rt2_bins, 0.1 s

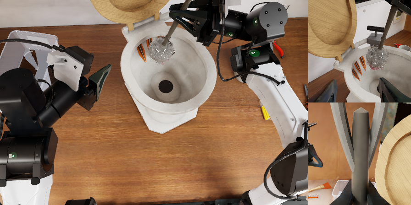R 410 -16 465, 16 97 17, 98 -17 6, 12. L 315 155 418, 78 -57 -24, -60 -80 -6, 46. Camera 21 54 901, 38 -3 -92, -5 -100 1

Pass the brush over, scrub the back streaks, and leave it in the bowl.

0 134 130 117 128 128 129 255 122 137 124 126 130 129 128
